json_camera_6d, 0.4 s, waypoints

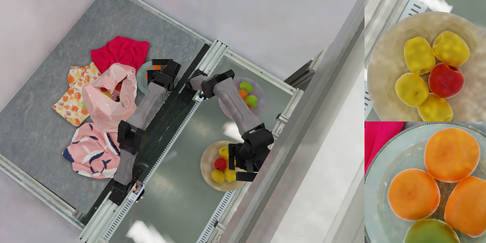R -120 -167 1036, -31 -28 91, 95 -10 29, 74. L 233 131 860, -5 49 87, -100 -8 -2, 60. Camera 1053, 0 -19 -98
{"right": {"position": [-0.120, -0.167, 1.036], "rotation": [-0.008, -0.956, -0.295, 0.950, -0.099, 0.295], "gripper": 0.074}, "left": {"position": [0.233, 0.131, 0.860], "rotation": [-0.063, 0.869, -0.490, -0.997, -0.082, -0.017], "gripper": 0.060}}

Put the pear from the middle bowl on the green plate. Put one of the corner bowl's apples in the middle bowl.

{"right": {"position": [-0.110, -0.123, 0.950], "rotation": [-0.019, -0.941, -0.338, 0.949, -0.123, 0.291], "gripper": 0.074}, "left": {"position": [0.206, 0.128, 0.886], "rotation": [0.171, 0.917, -0.361, -0.983, 0.136, -0.121], "gripper": 0.053}}
